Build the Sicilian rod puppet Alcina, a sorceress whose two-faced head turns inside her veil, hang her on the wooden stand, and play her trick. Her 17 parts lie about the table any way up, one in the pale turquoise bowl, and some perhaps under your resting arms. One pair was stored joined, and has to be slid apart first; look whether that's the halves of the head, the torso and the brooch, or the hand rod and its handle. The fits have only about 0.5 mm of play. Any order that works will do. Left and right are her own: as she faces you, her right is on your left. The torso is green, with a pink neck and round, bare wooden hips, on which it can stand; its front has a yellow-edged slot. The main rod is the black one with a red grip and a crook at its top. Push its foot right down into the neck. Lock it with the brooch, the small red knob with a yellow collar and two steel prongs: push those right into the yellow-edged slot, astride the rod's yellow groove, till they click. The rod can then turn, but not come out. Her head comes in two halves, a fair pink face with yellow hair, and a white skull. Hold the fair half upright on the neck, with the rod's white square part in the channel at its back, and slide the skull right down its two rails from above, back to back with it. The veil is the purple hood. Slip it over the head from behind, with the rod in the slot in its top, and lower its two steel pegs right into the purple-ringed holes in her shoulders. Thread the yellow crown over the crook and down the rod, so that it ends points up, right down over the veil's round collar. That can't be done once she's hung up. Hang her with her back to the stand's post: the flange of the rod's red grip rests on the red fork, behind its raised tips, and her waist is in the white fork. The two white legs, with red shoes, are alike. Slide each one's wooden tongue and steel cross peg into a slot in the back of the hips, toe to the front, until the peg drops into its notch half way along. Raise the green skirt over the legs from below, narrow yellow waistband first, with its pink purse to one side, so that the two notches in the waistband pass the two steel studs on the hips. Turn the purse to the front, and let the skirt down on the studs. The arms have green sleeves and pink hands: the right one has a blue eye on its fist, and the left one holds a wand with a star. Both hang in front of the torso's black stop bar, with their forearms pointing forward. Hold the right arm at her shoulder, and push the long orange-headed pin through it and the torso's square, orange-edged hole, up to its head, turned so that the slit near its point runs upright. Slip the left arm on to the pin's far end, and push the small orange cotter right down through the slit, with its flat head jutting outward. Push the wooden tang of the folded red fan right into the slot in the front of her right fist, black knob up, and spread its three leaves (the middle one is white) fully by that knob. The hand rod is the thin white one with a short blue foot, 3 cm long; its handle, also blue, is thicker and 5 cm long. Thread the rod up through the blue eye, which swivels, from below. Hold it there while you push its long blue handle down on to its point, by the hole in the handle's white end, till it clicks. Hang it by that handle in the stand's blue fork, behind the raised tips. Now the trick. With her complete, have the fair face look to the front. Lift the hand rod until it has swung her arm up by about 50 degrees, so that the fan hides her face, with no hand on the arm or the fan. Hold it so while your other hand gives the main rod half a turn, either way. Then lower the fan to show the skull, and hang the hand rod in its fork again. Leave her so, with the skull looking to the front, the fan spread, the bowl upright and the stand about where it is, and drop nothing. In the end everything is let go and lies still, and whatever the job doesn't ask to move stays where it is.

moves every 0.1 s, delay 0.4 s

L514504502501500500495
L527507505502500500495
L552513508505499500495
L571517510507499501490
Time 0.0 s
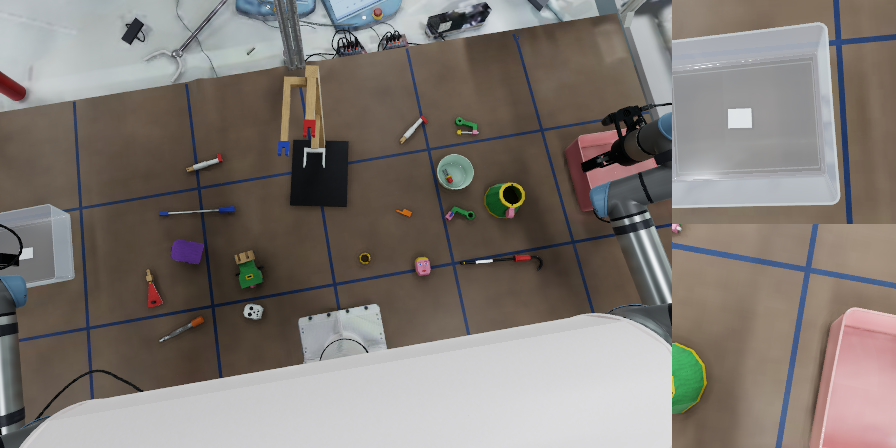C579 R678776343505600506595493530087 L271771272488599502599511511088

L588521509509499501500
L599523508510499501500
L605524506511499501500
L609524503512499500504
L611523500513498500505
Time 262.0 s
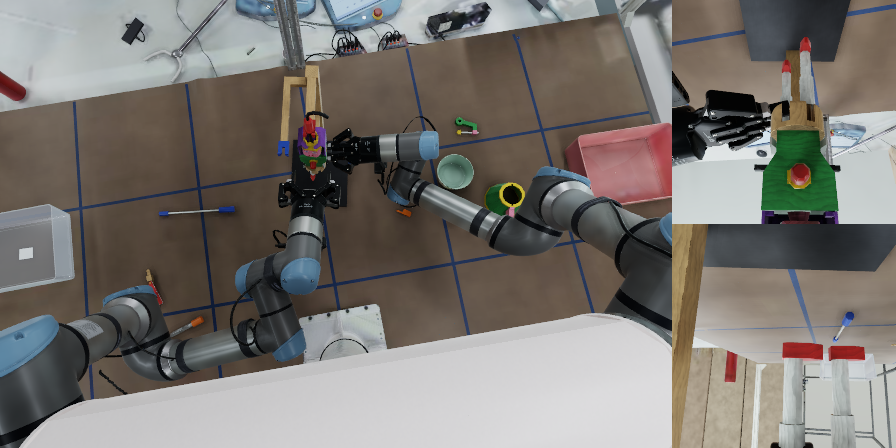C579 R482782354404526502498500400017 L479744329503551586400500503082

L500511514
L500511514
L500511514
L500510514
L500509513
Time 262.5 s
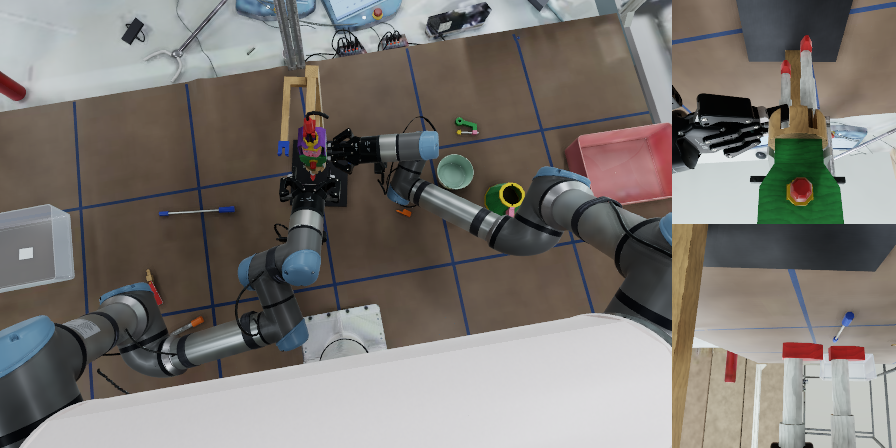C579 R482782354404526502498500400017 L479748333503551586400500503082

L500506510
L500505510
L500504510
L500504510
L500504510
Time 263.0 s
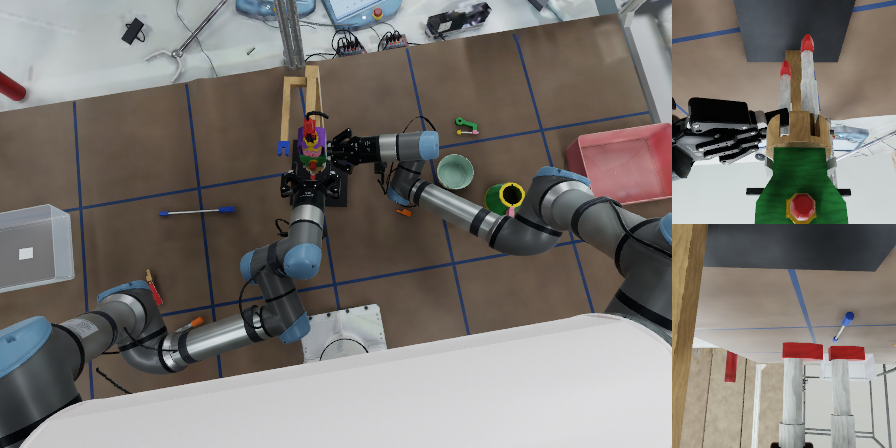C579 R482782354404526502498500400017 L479751336503551586400500503082

L500504509
L500503508
L500503508
L499502507
L499502507
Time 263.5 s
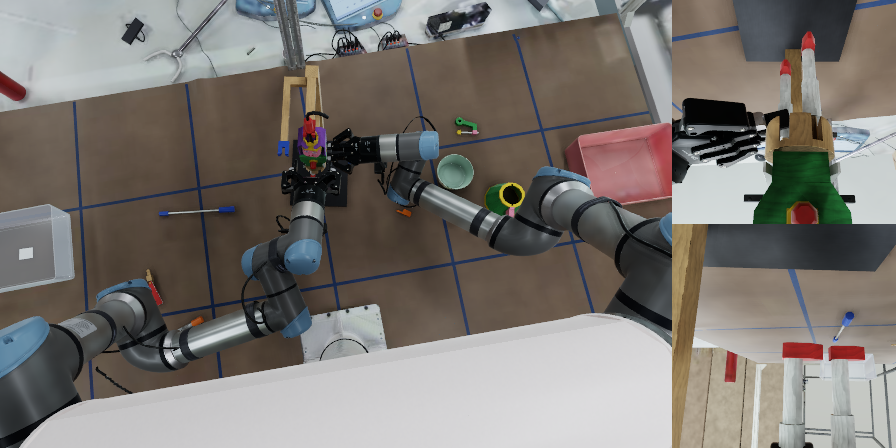C579 R482782354404526502498500400017 L479753339503551586400500503082

L499502507
L500501506
L500501506
L500501506
L500501506
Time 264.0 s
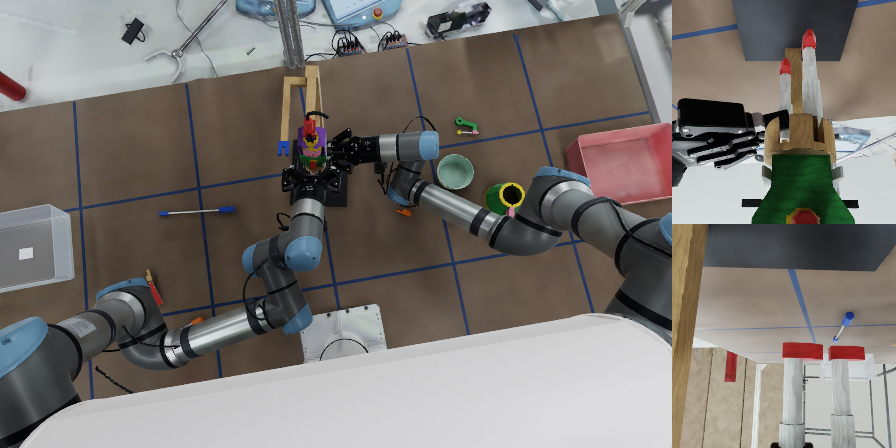C579 R482782354404526502498500400017 L479754341503551586400500503082

L500501505
L500501505
L500501505
L500501505
L499501506
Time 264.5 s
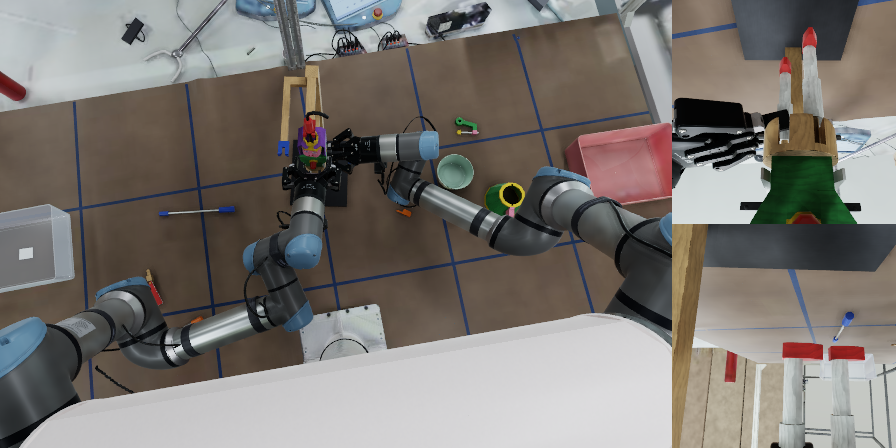C579 R482782354404526502498500400017 L479755342503551586400500503082

L499501505
L499500505
L500500504
L500499503
L500499502
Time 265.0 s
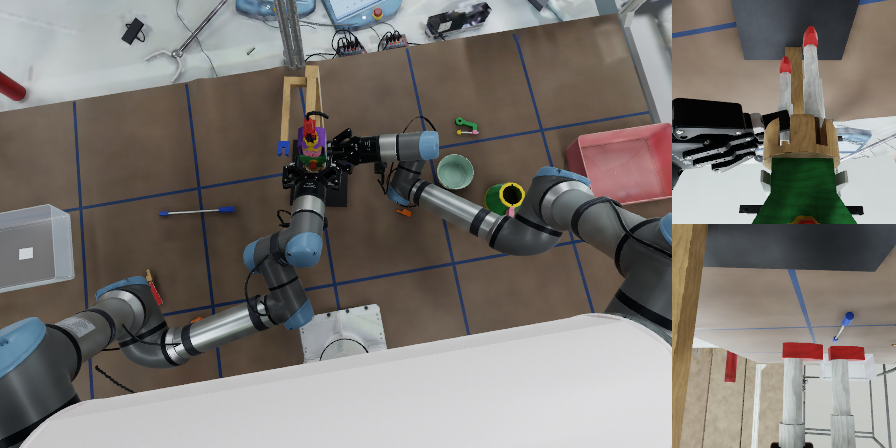C579 R482782354404526502498500400017 L480756343503551586400500503082

L500499502501501500460
L499499502501501500460
L499499502500501500460
hold
L499501500500500500460
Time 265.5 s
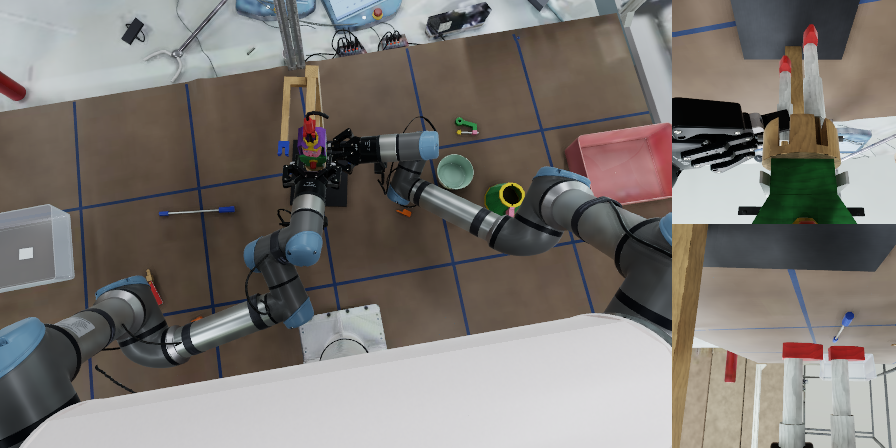C579 R482782354404526502498500400017 L480756343503551586400500503082

L499501499500500500460
L500501499500500500460
L500501499500500500460
hold
hold
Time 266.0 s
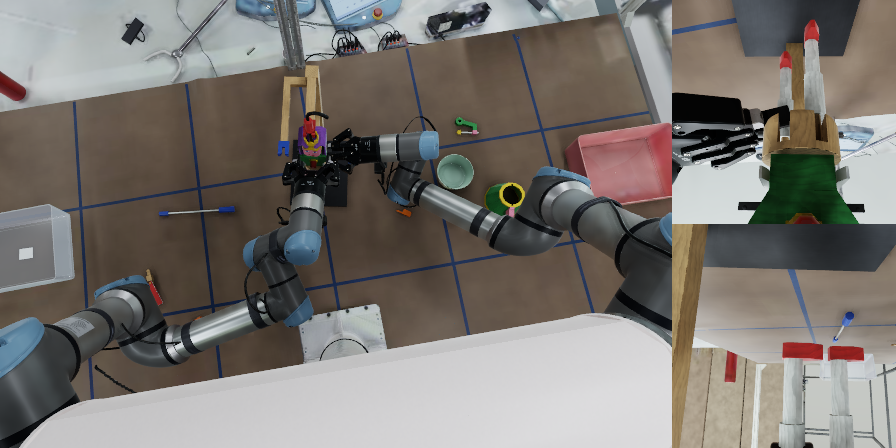C579 R482782354404526502498500400017 L480755344503550586400500504069

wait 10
R500500499
R500500498
R500500497
R500500497
R499500496
R499501495
R499501495
R499501495
R500501496
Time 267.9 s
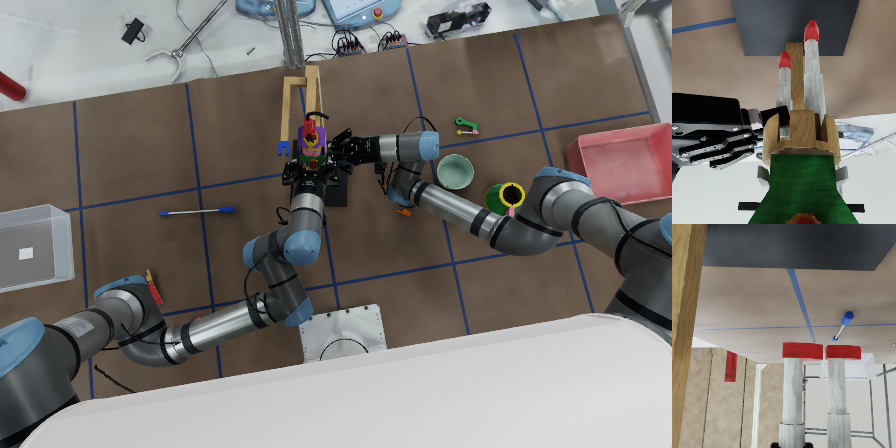C579 R482782354404526502498500400017 L479755344503550586400500504069

R500501496
R500501496
R500501496
R499501496
R499501495
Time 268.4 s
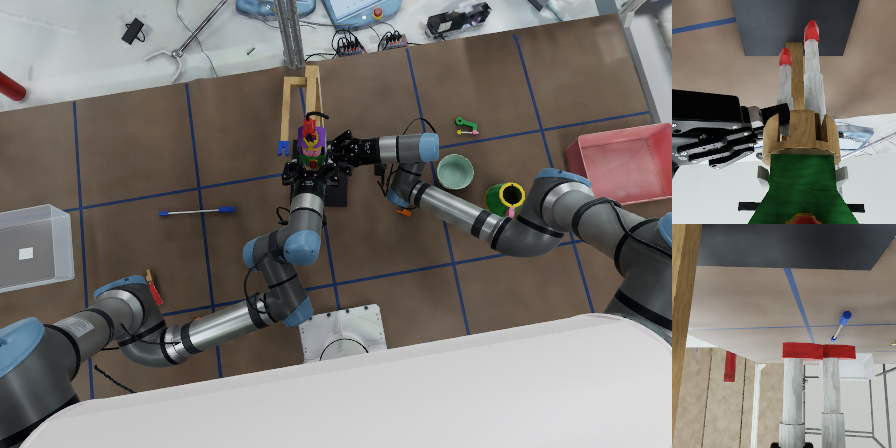C579 R482782352404526502498500400017 L479755344503550586400500504069

R499501496
R500501496
R500500496
R500500496
R500500495
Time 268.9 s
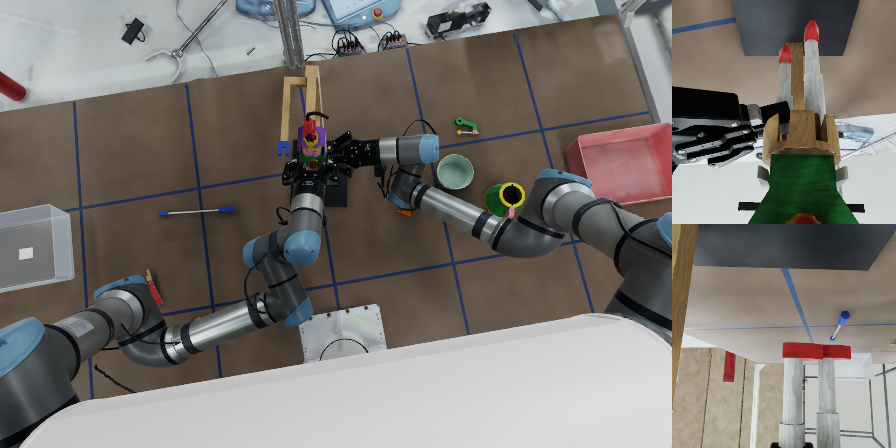C579 R482782351404526502498500400017 L479755344503550586400500504069

R500501495
R500501496
R500501495
R500501495
R500501495
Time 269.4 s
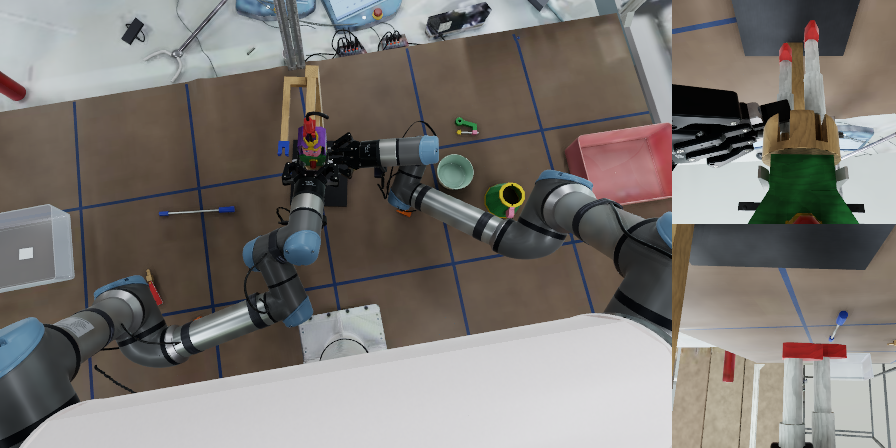C579 R482781350404526502498500400017 L479755344504550586400500504069

R500501495
R500501495
R500501495
R500501495
R500501495
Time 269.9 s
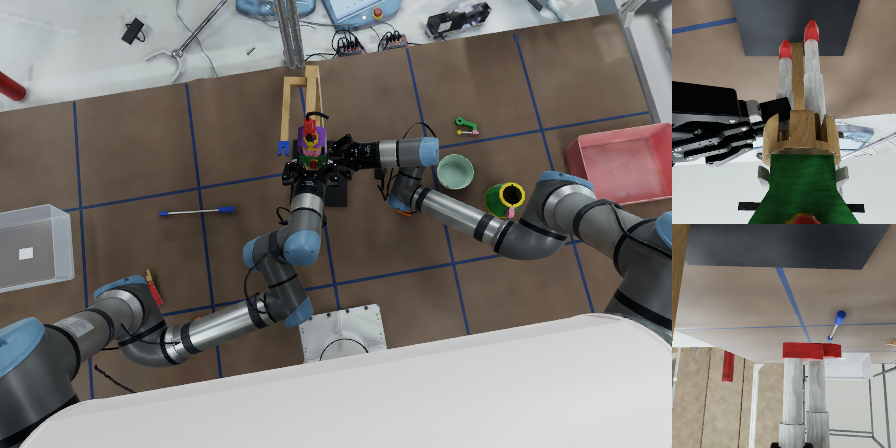C579 R482781349404526502498500400017 L479755344504550586400500504069

R500501495
R499501495
R499501495
R499501495
R500501495
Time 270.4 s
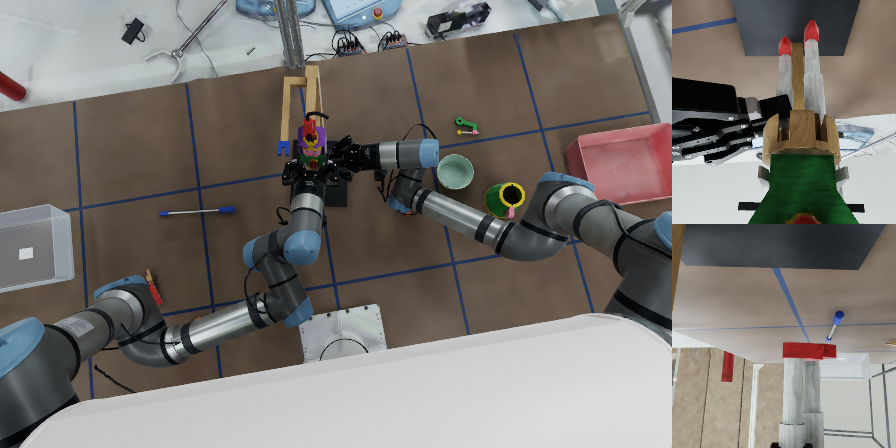C579 R482782348404526502497500400017 L479755344504550586400500504069

R500501496
R500501496
R500501495
R500501495
R500501495
